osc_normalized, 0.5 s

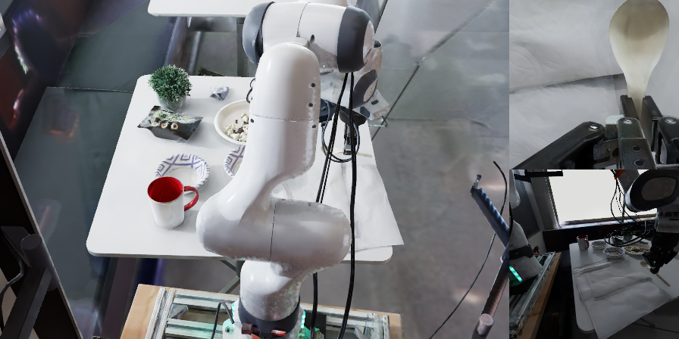R 569 -164 59, -1 -1 -100, 100 1 -1, 10. Camera -565 -30 1063, 71 8 -70, 13 -99 1

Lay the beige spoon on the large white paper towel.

[-0.199, -0.121, 0.001, 0.003, -0.004, -0.566, 1.00]
